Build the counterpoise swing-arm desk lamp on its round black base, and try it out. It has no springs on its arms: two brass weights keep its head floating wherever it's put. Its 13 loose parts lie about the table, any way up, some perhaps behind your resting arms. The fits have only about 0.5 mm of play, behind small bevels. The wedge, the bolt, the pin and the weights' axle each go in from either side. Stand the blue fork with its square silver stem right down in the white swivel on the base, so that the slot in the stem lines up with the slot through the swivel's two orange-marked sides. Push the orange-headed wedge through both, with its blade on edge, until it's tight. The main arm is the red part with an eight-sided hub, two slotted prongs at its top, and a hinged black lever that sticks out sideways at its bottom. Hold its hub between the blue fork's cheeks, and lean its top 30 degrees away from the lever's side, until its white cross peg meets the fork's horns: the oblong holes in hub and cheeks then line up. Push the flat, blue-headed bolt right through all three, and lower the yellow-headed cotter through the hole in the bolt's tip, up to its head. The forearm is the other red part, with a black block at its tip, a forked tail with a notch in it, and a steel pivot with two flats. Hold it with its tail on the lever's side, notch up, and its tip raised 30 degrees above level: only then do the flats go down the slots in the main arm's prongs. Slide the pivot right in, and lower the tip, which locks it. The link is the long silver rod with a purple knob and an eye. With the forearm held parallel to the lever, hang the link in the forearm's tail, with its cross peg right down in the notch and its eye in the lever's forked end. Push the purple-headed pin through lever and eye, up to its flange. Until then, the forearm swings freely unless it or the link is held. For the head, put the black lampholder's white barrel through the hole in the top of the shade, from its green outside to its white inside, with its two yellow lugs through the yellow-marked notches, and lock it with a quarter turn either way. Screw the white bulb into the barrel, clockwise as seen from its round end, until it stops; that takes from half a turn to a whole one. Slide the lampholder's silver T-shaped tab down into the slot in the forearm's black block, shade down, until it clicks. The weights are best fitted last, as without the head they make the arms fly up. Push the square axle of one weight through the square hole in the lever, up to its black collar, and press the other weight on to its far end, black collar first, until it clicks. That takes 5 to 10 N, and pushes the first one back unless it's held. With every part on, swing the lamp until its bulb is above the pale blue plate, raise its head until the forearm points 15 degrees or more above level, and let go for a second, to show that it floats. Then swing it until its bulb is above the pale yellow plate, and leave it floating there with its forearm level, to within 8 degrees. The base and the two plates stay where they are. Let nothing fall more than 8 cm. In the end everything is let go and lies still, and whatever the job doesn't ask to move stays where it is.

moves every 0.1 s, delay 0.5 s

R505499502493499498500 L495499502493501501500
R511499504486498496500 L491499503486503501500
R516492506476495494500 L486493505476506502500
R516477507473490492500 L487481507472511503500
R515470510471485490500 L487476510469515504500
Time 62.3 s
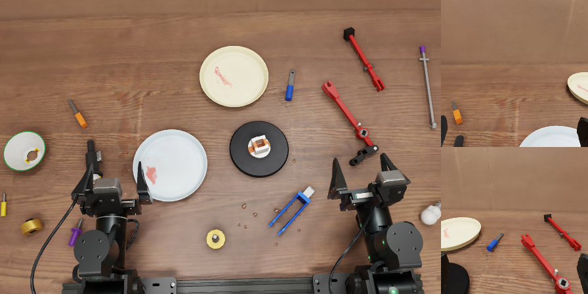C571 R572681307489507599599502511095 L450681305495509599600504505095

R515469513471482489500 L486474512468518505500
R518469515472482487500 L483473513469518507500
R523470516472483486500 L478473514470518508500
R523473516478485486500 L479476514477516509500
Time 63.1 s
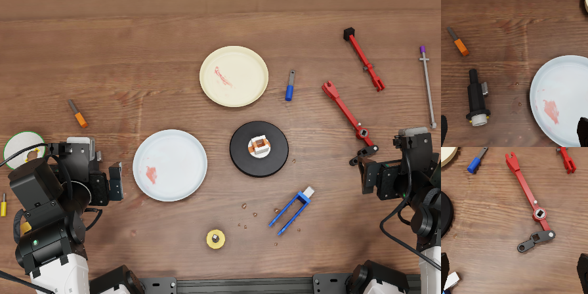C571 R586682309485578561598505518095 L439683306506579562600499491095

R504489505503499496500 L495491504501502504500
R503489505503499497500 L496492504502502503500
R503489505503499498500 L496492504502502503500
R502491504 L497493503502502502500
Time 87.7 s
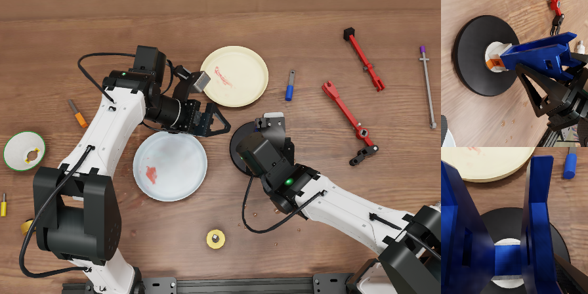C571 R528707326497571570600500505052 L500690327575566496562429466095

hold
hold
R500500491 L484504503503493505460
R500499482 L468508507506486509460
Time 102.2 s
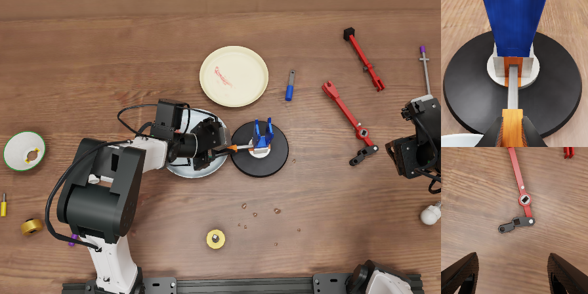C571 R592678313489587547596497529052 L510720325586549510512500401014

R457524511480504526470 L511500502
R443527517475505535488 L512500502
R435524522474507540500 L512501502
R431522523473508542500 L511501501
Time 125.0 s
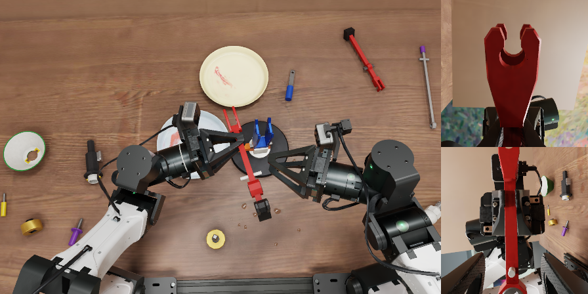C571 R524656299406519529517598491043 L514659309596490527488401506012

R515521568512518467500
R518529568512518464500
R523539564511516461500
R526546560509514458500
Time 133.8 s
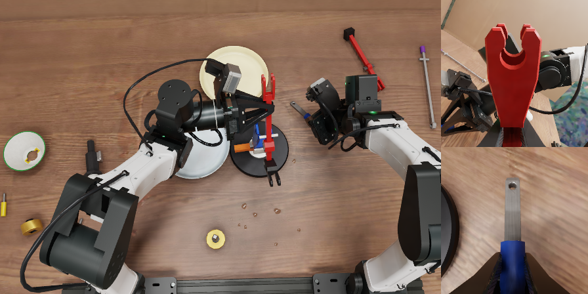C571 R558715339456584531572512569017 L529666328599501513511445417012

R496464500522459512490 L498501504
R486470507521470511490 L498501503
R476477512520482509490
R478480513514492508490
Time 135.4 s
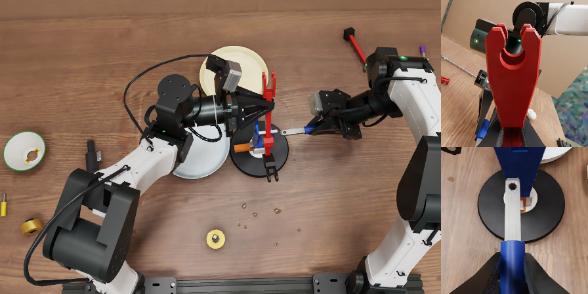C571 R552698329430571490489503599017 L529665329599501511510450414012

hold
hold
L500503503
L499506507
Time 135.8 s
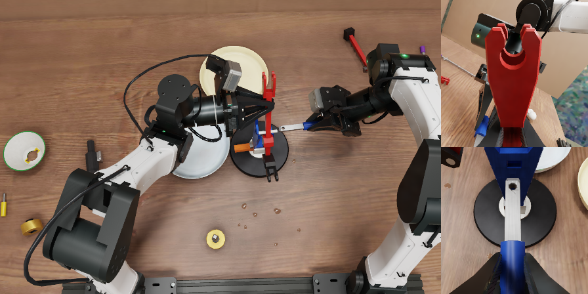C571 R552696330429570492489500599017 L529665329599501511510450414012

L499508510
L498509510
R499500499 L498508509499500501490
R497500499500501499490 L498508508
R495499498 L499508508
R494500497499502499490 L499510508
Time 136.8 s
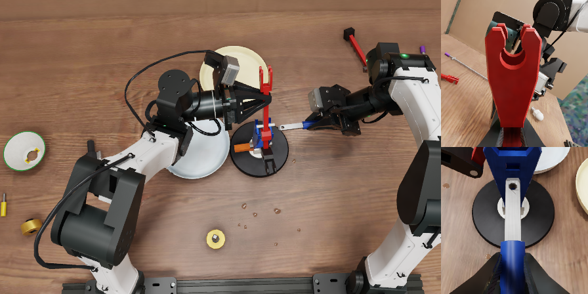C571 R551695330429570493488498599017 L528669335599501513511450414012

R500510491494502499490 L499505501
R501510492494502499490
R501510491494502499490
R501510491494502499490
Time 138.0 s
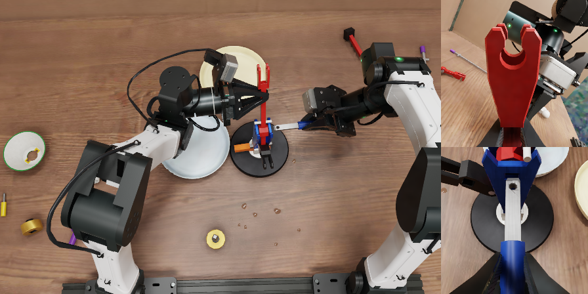C571 R549694330430571494490498599017 L527674338599501512511450414012

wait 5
R499502499
R498502498499500499490 L499501500500500499490
R498502498
R498502498
R498502498
R499502498
R499501498
R499501498
hold
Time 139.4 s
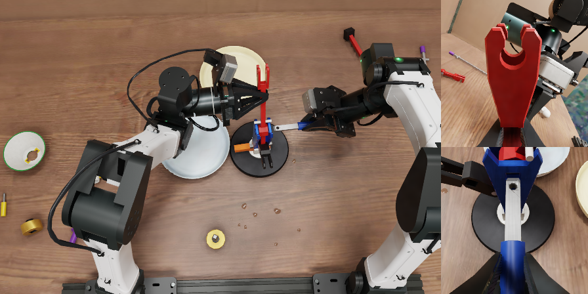C571 R549695329430571494490499600017 L527674338599500511510451413012

hold
hold
hold
hold
hold
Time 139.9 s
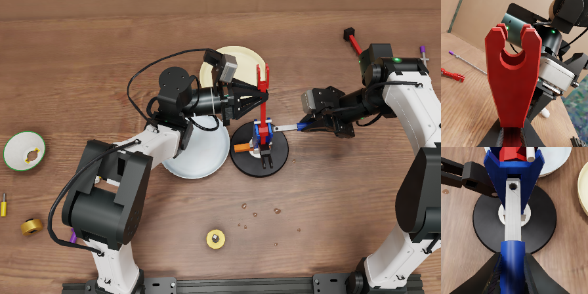C571 R548695329430571493490500600017 L527674338599500511510450414012

R500498501
R500498501
R500498501
R500498501
R500498501
R500498501
R500498501
R500498501
R500498501
R500498501
R500498501
R500498501
R500498501
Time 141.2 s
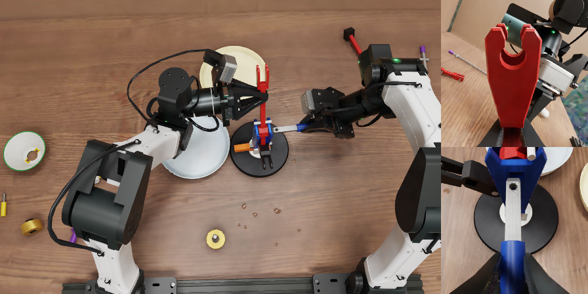C571 R548695329430571493490501600017 L527674338599500511510450414012

R500498501
R500497502
R500497503501499500490
R500497504
R500497503
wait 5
R500502500
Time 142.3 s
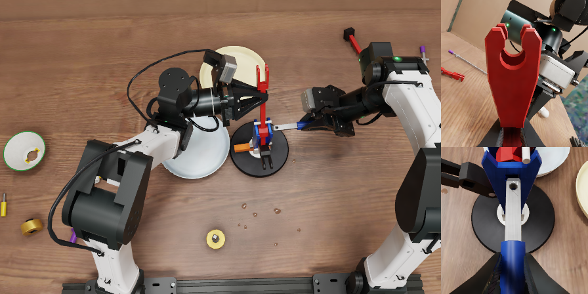C571 R548694330430571494490499600017 L527674338599500511510450414012

R500503500
R500503500
R500503500
R500504500500500500490
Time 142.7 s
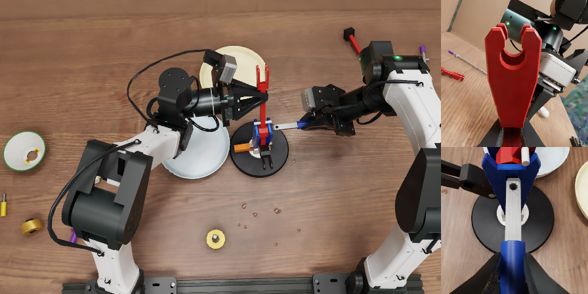C571 R548694330430571494490499599017 L527674338599500511510450414012

R500504500
R500504499
R500503498
R500503498
R500503498
R500503498
R500503498
R500503498
R500503498
R500503498
R500502498
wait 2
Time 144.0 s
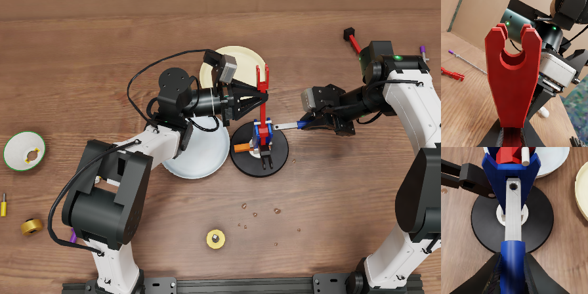C571 R548694330430571494489498599017 L527675338599500511510450414012

hold
hold
R498500500
R497500500
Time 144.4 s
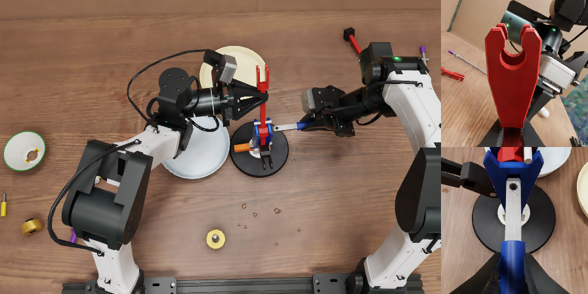C571 R548695329430571493489499599017 L527675338599500511510450414012

R496499499
R496499499
R494499499
R491498499
R491497499
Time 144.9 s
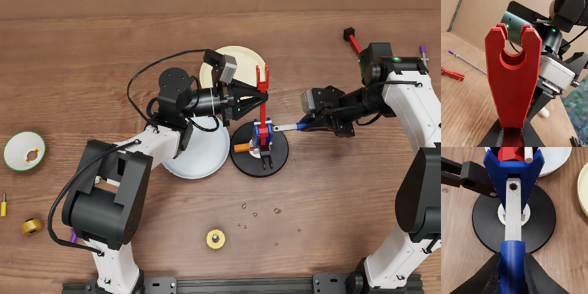C571 R548695329430571493489499599017 L527675338599500511510450414012

R491498498
R492498498
R492498498
R492498498
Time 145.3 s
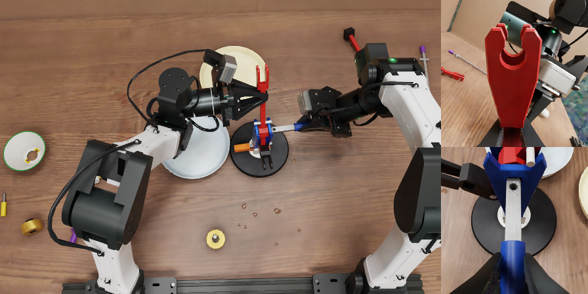C571 R546695329430571493488498599017 L527675338599500511510450414012

R492498498
R492498498
R492498498
R492498498
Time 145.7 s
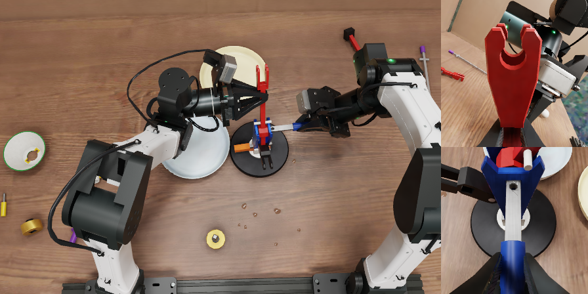C571 R546695329430571493490499599017 L527675338599500511510450414012

R492497498
R492497498
R492498498
R492497499
R496497499
R501497499
R503497500
R502497500
R502497500
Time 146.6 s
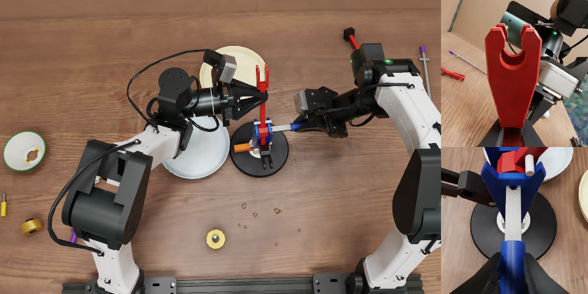C571 R544695329430571493488499599017 L527675338599500512510450414012

R502497500
R502498500
R501498500
hold
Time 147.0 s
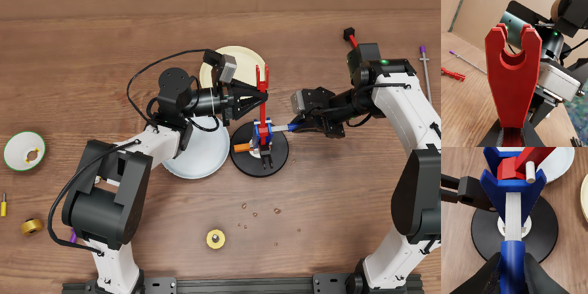C571 R543695329430571492489500599017 L527675338599500512510450414012

hold
hold
hold
R495499500
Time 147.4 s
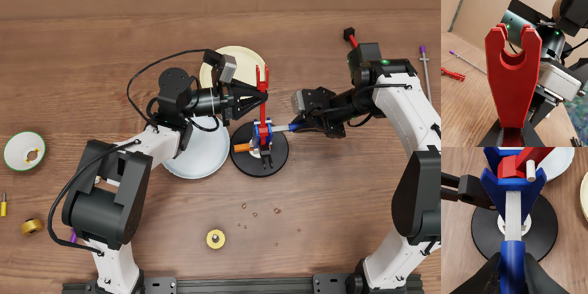C571 R544695329431572493489500599017 L527675338599500512510450414012

R490499499
R485499498
R481499497
R482499497
R485499498
R489499498
R493499499
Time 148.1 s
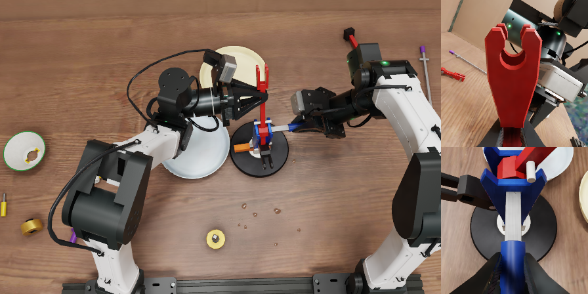C571 R542695329431572494489498599017 L527675338599500512510450414012

R494499499
R495499499
R495499499
R495499499
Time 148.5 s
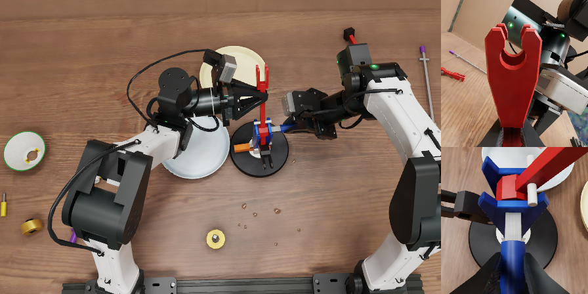C571 R538695328431572494489499599017 L527675338599500512510450414012

R496499499
R497499500
R498499500
R498499500
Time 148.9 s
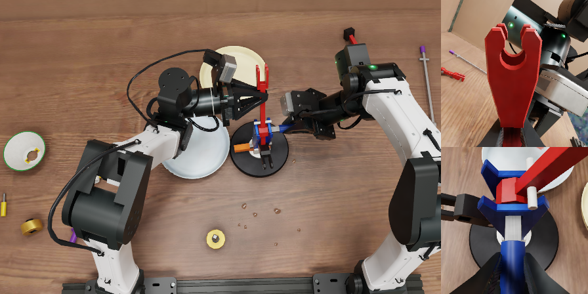C571 R538695328431572494490499599017 L527675338599500512510450414012

hold
hold
hold
R495499500
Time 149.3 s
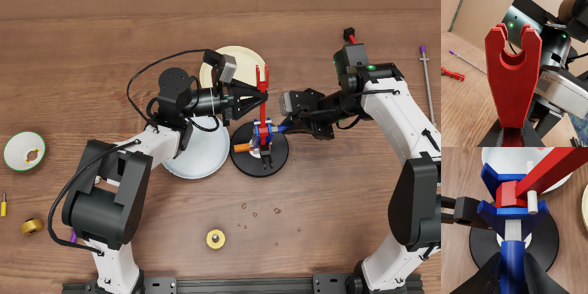C571 R537695328431572493490499599017 L527675338599500512510450414012

R490499499
R488499499
R489499498
R493498498
R495497498499500502490
R496497499499500503490
R496497499499500504490
R494496498499500503490
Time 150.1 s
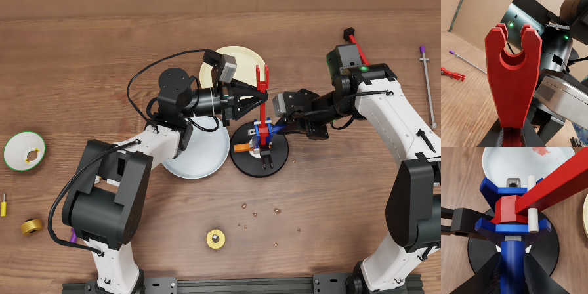C571 R534695328431572493488499599017 L527675338599500512510450414012

R492495496
R492495496499499502490
R492495497499497501490
R495497499500497502490
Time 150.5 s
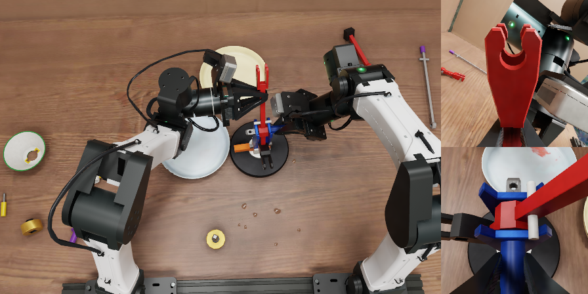C571 R533695328431572493489499599017 L527675338599500512510450414012

R498498502500498503490
R499499502501499502490
R500499503501500501490
R500499502
hold
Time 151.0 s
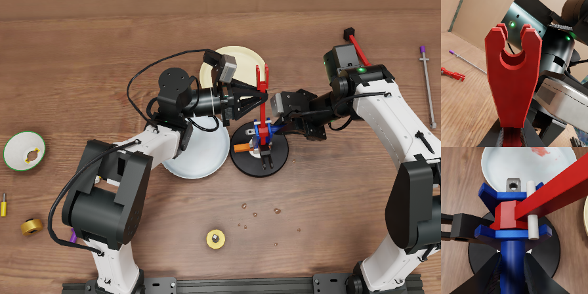C571 R533695328431572493489499599017 L527675338599500512510450414012

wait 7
L500500500500500500522
L500500500500500500522
L500500500500500500516
hold
hold
hold
L492500499
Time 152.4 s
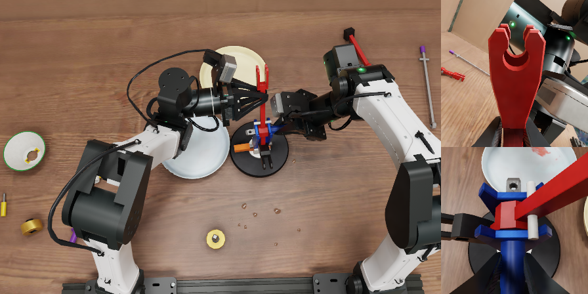C571 R533695328431572493489499599017 L527675338599500512510450414032

L485500498
L476500497
L470500495
L471497493
L473493491
L483490491503502500500
L490489492503502500500
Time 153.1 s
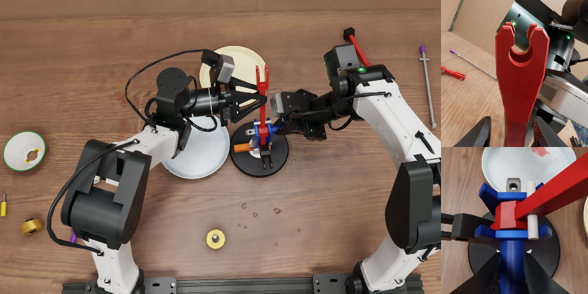C571 R533695328431572493489499599017 L525675339599501512511449414032

L496490493503502500500
L497493495
L497493496
L497493496
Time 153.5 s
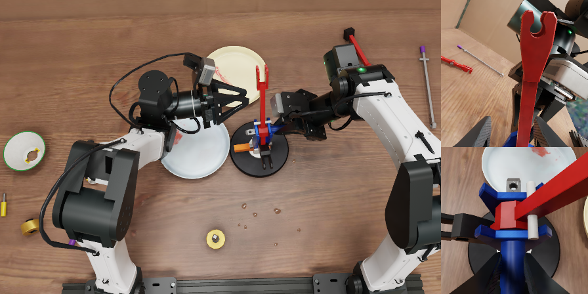C571 R533695328431572493489499599017 L516677339599501513512448416032

L497494497
L497497498
hold
hold
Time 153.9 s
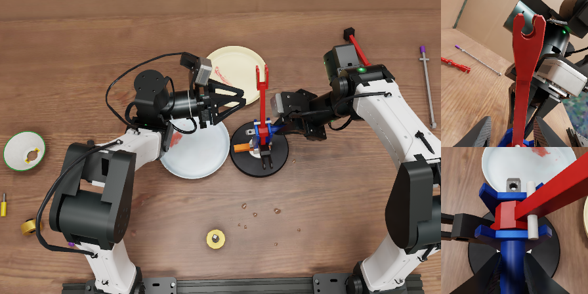C571 R533695328431572493489499599017 L516676338599501512510448415032

hold
hold
L491501498500499500500
L482502496500498501500
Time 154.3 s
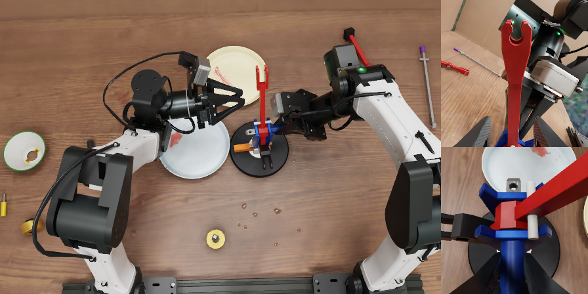C571 R533695328431572493489499599017 L515675337599501511510450414032

L466506490500493504500
L456509484501489506500
L446511478504485509500
L440513476507483511500
L437514476509482513500
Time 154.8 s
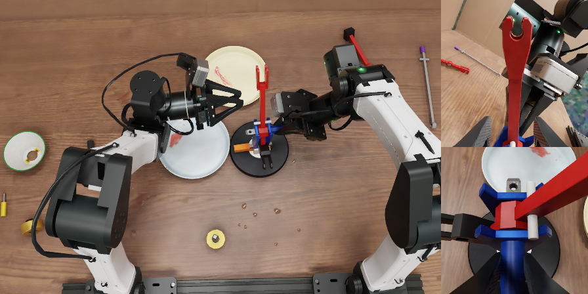C571 R533695328431572493489499599017 L513675337599501512511449414032

L436515478511482514500
L436517479511483515505
L435518479511483517505
L435518478512484518500
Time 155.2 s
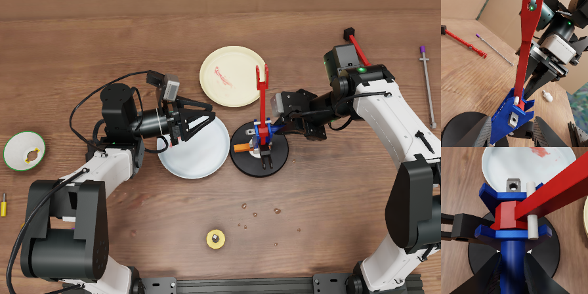C571 R533695328431572493489499599017 L497680330596510525526442423032

L434518478512485520500
L433518479512486522500
L431516482513486524500
L427516485512487525500
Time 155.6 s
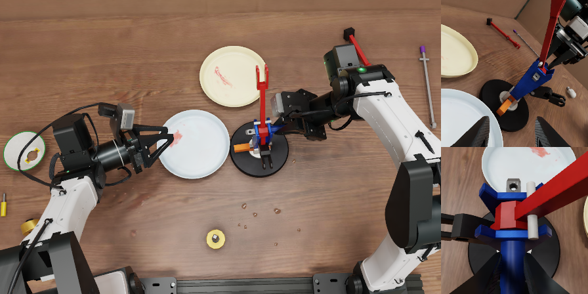C571 R533695328431572493489499599017 L474685320586521546549442435035

L427518482508487524500
L427520480505487523500
L427520478503486522500
L431520479501487519500
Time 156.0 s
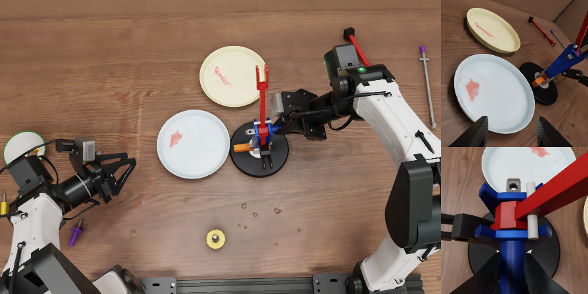C571 R533695328431572493489499599017 L452692310571532563569447450036

L436519479499488516500
L441517481499489514500
L444516482499489512500
L446515483498489510500
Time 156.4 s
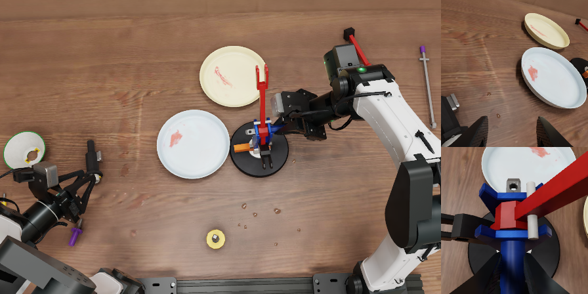C571 R533695328431572493489499599017 L425698301545541579588467467036

L447515482498488508500
L447515482498487508500
L448515482498487506500
L451514483498487503500
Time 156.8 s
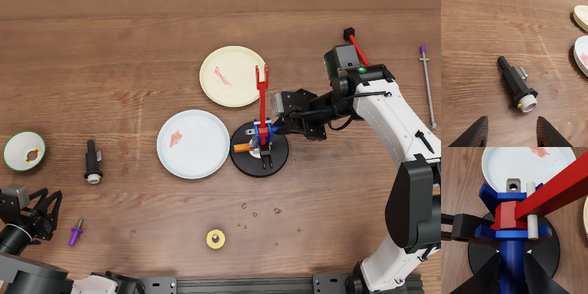C571 R533695328431572493489499599017 L407704294525546585596480482036

L453514483498487502500
L456513484499488501500
L457513485499488501500
L466517495499491499500
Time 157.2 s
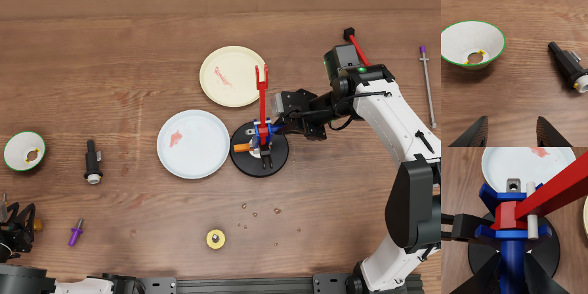C571 R533695328431572493489499599017 L390708287507549587600494495036

L476520504499494497500
L486517506500496495500
L493512506500497494500
L496507505500498495500
